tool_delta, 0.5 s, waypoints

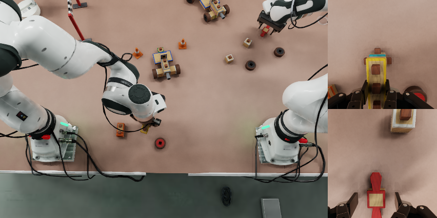R 556 1109 825, -1 100 0, -82 -1 58, 67. L -81 1061 281, 0 100 -3, 94 -1 -33, 31. Camera 1123, 0 95 31, 100 0 0

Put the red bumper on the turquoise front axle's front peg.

R498501503501499500441 L500500502500500500469
